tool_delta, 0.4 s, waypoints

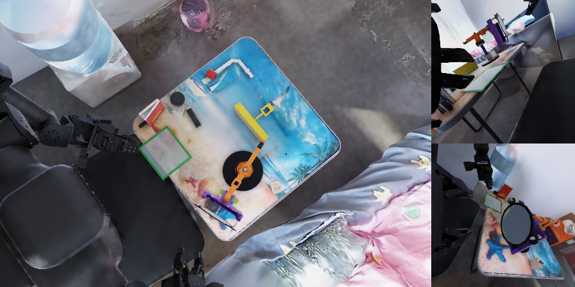R -87 1348 -189, -6 49 87, 72 62 -31, 59. L -283 1434 163, 90 35 -25, -17 82 55, 27. Camera 1497, 0 99 12, 100 0 0

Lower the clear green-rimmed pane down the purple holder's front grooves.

R500500500500500500501 L529539489521472457499
